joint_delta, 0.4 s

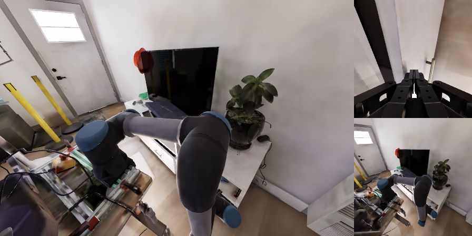R joints -269 -9 94 -151 -59 6, 267 -453 261, 50 36 -79, -86 29 -42, 1. Camera -124 -470 1128, 72 44 -54, 48 -87 -7

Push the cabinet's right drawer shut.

R500503499500501499499
